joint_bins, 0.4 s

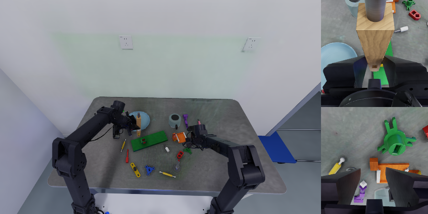R joints 7 101 54 -13 0 -8, 393 -240 43, 47 14 -87, -27 96 1, 40. L joints -13 106 92 -49 32 -125, 416 111 177, 23 -59 -77, -96 -28 -7, 24. Camera -75 -39 849, 70 1 -71, 2 -100 0

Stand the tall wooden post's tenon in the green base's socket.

128 128 128 128 128 128 114 124 120 108 150 133 106 0
